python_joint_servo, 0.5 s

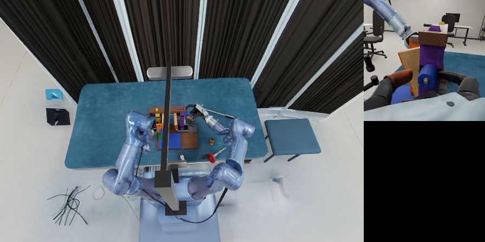R joints 64 -80 -18 -74 -71 71 84, 451 -80 225, -23 97 -1, 97 23 5, 37, tips 2 99 115, -9 130 136, -13 79 74, -29 85 66, -47 88 59. L joints -120 -86 33 -119 -14 58 189, 464 151 229, 91 1 42, 41 13 -90, 28, tips -2 102 113, 14 129 134, 23 76 91, 36 82 75, 55 87 71. Camera -157 -29 1265, 47 -2 -88, -5 -100 -1
right.servo_j([1.121, -1.399, -0.311, -1.299, -1.236, 1.243, 1.459])
right.gripper.move(0.037)
right.move_thumb(0.002, 0.099, 0.115)
right.move_index(-0.009, 0.130, 0.136)
right.move_middle(-0.013, 0.079, 0.074)
right.move_ring(-0.029, 0.085, 0.066)
right.move_little(-0.047, 0.088, 0.059)
left.servo_j([-2.096, -1.494, 0.574, -2.085, -0.242, 1.014, 3.304])
left.gripper.move(0.028)
left.move_thumb(-0.002, 0.102, 0.113)
left.move_index(0.014, 0.129, 0.134)
left.move_middle(0.023, 0.076, 0.091)
left.move_ring(0.036, 0.082, 0.075)
left.move_little(0.055, 0.087, 0.071)

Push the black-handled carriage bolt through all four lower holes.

right.servo_j([1.093, -1.392, -0.326, -1.245, -1.265, 1.250, 1.517])
right.gripper.move(0.044)
right.move_thumb(0.002, 0.100, 0.114)
left.servo_j([-2.045, -1.462, 0.611, -2.116, -0.167, 1.045, 3.287])
left.gripper.move(0.035)
left.move_thumb(-0.002, 0.102, 0.112)
left.move_index(0.014, 0.128, 0.134)
left.move_ring(0.036, 0.082, 0.076)
